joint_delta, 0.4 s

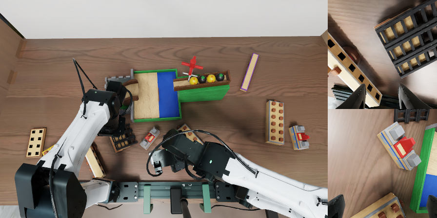R joints 63 74 50 -36 0 -48, 151 30 144, 24 43 -87, 90 24 37, 77. L joints -11 87 60 -73 -14 -10, 212 254 126, -13 26 -96, -3 -96 -26, 33. Camera 60 37 806, 34 2 -94, 0 -100 -2

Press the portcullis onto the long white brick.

R500500500500500500501 L388547503506436170499
